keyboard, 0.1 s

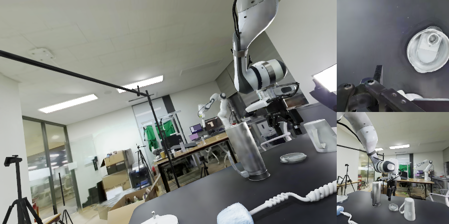R 501 148 584, -6 100 1, 3 -1 100, 89. Camera 263, 8 -21 97, 94 34 0

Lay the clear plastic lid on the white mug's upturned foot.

> a1 f3 s1 l1
